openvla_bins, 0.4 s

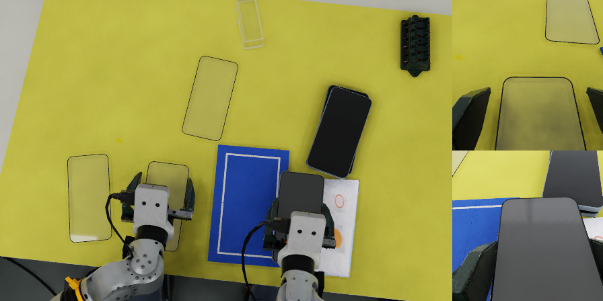R 120 92 926, 11 -75 66, 99 12 -3, 73. L -103 51 955, 11 -76 65, 99 12 -3, 79. Camera 976, 0 -20 -98

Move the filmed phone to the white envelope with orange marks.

158 137 126 129 128 132 192 128 128 128 128 128 128 255
